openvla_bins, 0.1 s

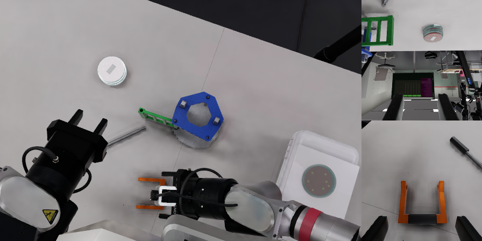R -32 178 1014, -74 6 67, 6 -99 16, 87. L -186 -1 874, 29 -68 67, -94 -35 6, 42. Camera 1067, 0 -16 -99

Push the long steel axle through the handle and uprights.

127 128 129 128 128 128 255 128 128 128 128 128 128 122
